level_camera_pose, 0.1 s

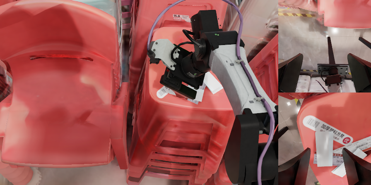R 161 814 463, -38 91 19, 28 -9 95, 63. L -313 591 266, -3 89 46, 100 2 4, 87. Camera 928, 5 88 47, 100 -6 0
R540703366462591519528491595063 L422648316497589546600502504087

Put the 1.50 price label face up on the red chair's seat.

R538703366460590519527492596062
